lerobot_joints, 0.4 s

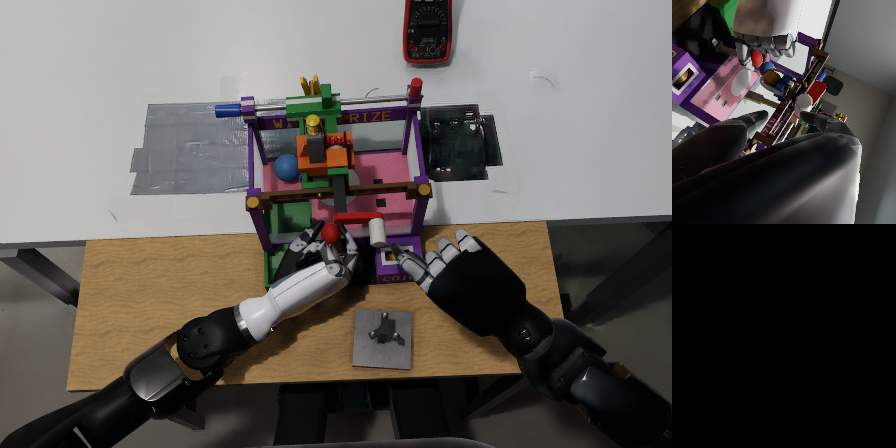R joints -28 -43 38 -23 -67 2 -21, 400 -71 210, 67 63 -39, 0 52 85, 30, tips -6 86 169, -6 140 177, -16 97 119, -34 98 119, -51 98 109. L joints -40 30 -58 6 137 21 16, 482 11 111, 97 -23 5, -24 -95 21, 18, tips -14 96 169, -14 142 176, 1 103 122, 22 107 121, 38 110 118. Camera 149 -7 872, 40 1 -92, -3 -100 -3
{"right_j1.pos": -27.8, "right_j2.pos": -43.1, "right_j3.pos": 37.6, "right_j4.pos": -22.8, "right_j5.pos": -66.9, "right_j6.pos": 1.9, "right_j7.pos": -20.7, "right_grip.pos": 32, "right_thumb_x.pos": -5.7, "right_thumb_y.pos": 86.2, "right_thumb_z.pos": 168.8, "right_index_x.pos": -5.8, "right_index_y.pos": 139.6, "right_index_z.pos": 177.1, "right_middle_x.pos": -16.3, "right_middle_y.pos": 96.5, "right_middle_z.pos": 119.3, "right_ring_x.pos": -34.0, "right_ring_y.pos": 97.6, "right_ring_z.pos": 119.1, "right_little_x.pos": -50.8, "right_little_y.pos": 97.8, "right_little_z.pos": 108.7, "left_j1.pos": -39.9, "left_j2.pos": 29.6, "left_j3.pos": -57.6, "left_j4.pos": 6.4, "left_j5.pos": 137.3, "left_j6.pos": 21.0, "left_j7.pos": 15.5, "left_grip.pos": 19, "left_thumb_x.pos": -13.7, "left_thumb_y.pos": 96.1, "left_thumb_z.pos": 168.9, "left_index_x.pos": -14.4, "left_index_y.pos": 141.8, "left_index_z.pos": 175.9, "left_middle_x.pos": 1.1, "left_middle_y.pos": 103.1, "left_middle_z.pos": 121.6, "left_ring_x.pos": 21.8, "left_ring_y.pos": 106.8, "left_ring_z.pos": 120.8, "left_little_x.pos": 37.6, "left_little_y.pos": 109.9, "left_little_z.pos": 117.7}

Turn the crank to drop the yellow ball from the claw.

{"right_j1.pos": -30.0, "right_j2.pos": -38.0, "right_j3.pos": 39.0, "right_j4.pos": -23.8, "right_j5.pos": -70.1, "right_j6.pos": 4.6, "right_j7.pos": -16.3, "right_grip.pos": 38, "right_thumb_x.pos": -5.7, "right_thumb_y.pos": 86.8, "right_thumb_z.pos": 168.7, "right_index_x.pos": -5.8, "right_index_y.pos": 138.9, "right_index_z.pos": 177.0, "right_middle_x.pos": -16.3, "right_middle_y.pos": 96.6, "right_middle_z.pos": 119.3, "right_ring_x.pos": -33.9, "right_ring_y.pos": 97.6, "right_ring_z.pos": 119.0, "right_little_x.pos": -50.8, "right_little_y.pos": 97.8, "right_little_z.pos": 108.7, "left_j1.pos": -33.9, "left_j2.pos": 26.8, "left_j3.pos": -49.3, "left_j4.pos": 11.0, "left_j5.pos": 136.9, "left_j6.pos": 25.0, "left_j7.pos": 24.8, "left_grip.pos": 0, "left_thumb_x.pos": -13.6, "left_thumb_y.pos": 96.2, "left_thumb_z.pos": 168.9, "left_index_x.pos": -14.4, "left_index_y.pos": 142.1, "left_index_z.pos": 175.9, "left_middle_x.pos": 1.1, "left_middle_y.pos": 103.1, "left_middle_z.pos": 121.5, "left_ring_x.pos": 21.8, "left_ring_y.pos": 106.8, "left_ring_z.pos": 120.8, "left_little_x.pos": 37.6, "left_little_y.pos": 109.9, "left_little_z.pos": 117.7}
